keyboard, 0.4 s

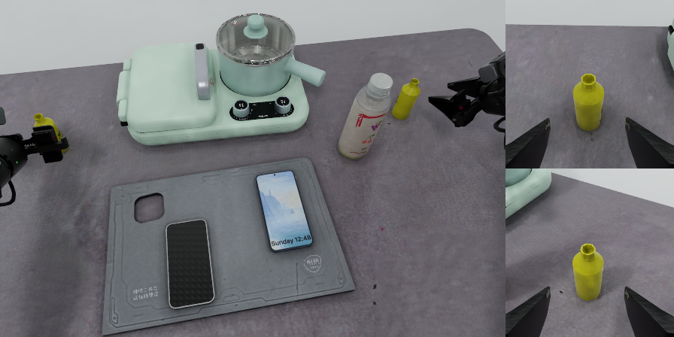R 368 498 524, -54 51 67, 78 2 62, 61. L -391 498 414, -16 51 84, 98 0 19, 61. Camera 607, 0 82 57, 100 0 0

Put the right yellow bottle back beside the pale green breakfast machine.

esc
